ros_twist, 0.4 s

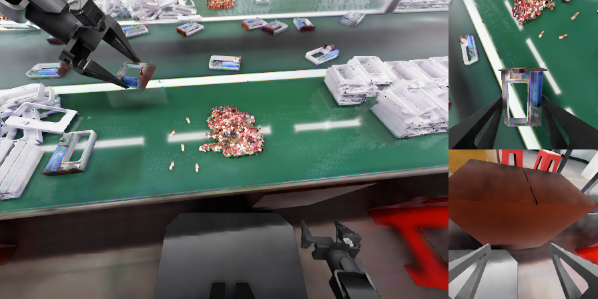R 243 -284 -255, 86 -9 -51, -2 -99 15, 99. L 529 239 75, 10 -51 -85, -89 35 -31, 63. Base. Camera 219 25 265, 50 0 -87, 0 -100 0

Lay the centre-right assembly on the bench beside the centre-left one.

right_twist: {linear: {x: 0.000, y: 0.000, z: 0.000}, angular: {x: 0.00, y: 0.00, z: 0.00}}
right_gripper: {position: 0.099}
left_twist: {linear: {x: -0.097, y: 0.014, z: -0.017}, angular: {x: 0.21, y: -0.10, z: -0.65}}
left_gripper: {position: 0.047}
cmd_vel: {linear: {x: 0.000, y: 0.000}, angular: {z: 0.000}}
